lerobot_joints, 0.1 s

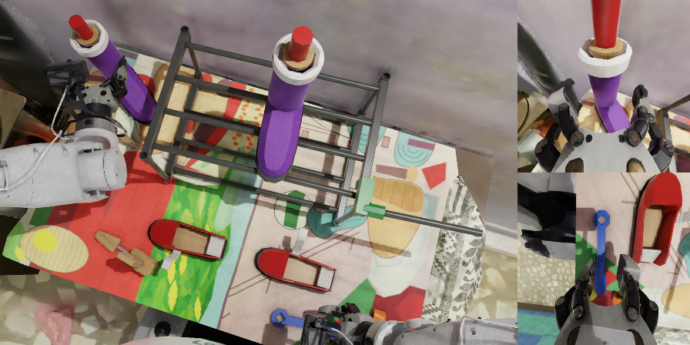R joints -158 62 92 -125 -33 14 -9, 157 -164 67, -6 51 -86, 99 10 -1, 41. L joints 21 -40 30 -82 -48 31 68, 520 437 149, 90 40 -15, 41 -91 4, 93. Camera 221 -5 960, 21 7 -98, 30 -95 0
{"right_j1.pos": -157.7, "right_j2.pos": 61.7, "right_j3.pos": 91.6, "right_j4.pos": -125.3, "right_j5.pos": -32.6, "right_j6.pos": 14.3, "right_j7.pos": -8.7, "right_grip.pos": 34, "left_j1.pos": 21.4, "left_j2.pos": -40.4, "left_j3.pos": 29.9, "left_j4.pos": -81.5, "left_j5.pos": -48.2, "left_j6.pos": 30.9, "left_j7.pos": 67.6, "left_grip.pos": 77}

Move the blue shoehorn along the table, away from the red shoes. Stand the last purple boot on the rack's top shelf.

{"right_j1.pos": -158.5, "right_j2.pos": 60.0, "right_j3.pos": 90.7, "right_j4.pos": -125.6, "right_j5.pos": -34.2, "right_j6.pos": 15.3, "right_j7.pos": -7.6, "right_grip.pos": 33, "left_j1.pos": 21.3, "left_j2.pos": -40.4, "left_j3.pos": 29.9, "left_j4.pos": -81.5, "left_j5.pos": -48.2, "left_j6.pos": 30.9, "left_j7.pos": 67.6, "left_grip.pos": 78}
